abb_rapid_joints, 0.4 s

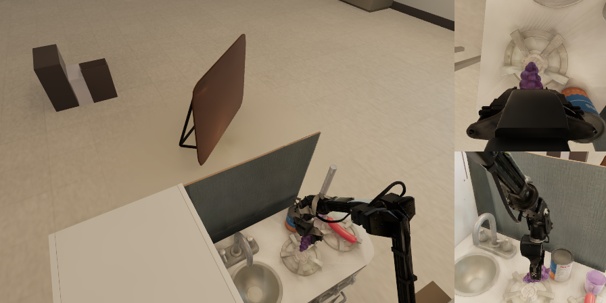R joints -5 35 17 -9 47 -106, 312 -51 100, -15 -12 -98, 94 29 -18, 36. Camera 49 362 891, 63 -32 -71, -45 -89 0
MoveAbsJ [-5.3,34.6,16.8,-9.3,47.4,-106.3], vmax, fine, tool0;
g_MoveTo 35.5;

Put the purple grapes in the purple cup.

MoveAbsJ [-7.9,34.8,15.0,-26.6,42.5,-100.4], vmax, fine, tool0;
g_MoveTo 0.0;
